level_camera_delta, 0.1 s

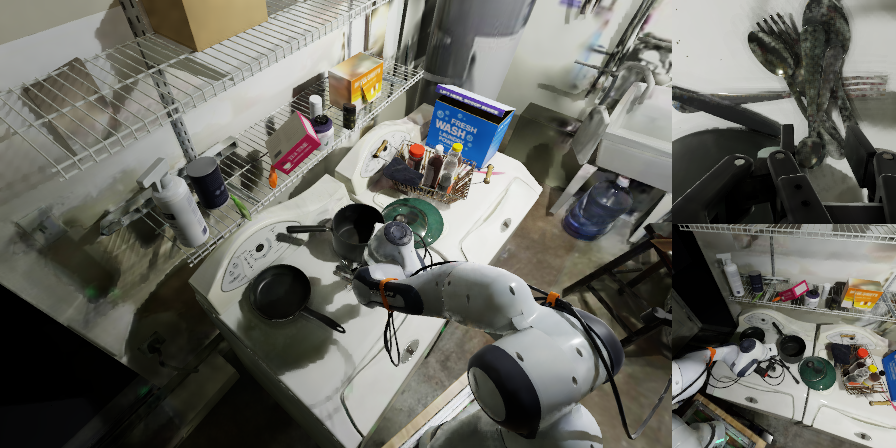R 95 969 582, -15 95 27, -84 2 -54, 34. Camera 1056, 0 78 62, 100 0 0

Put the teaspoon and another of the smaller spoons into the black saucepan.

R487529514499501501499
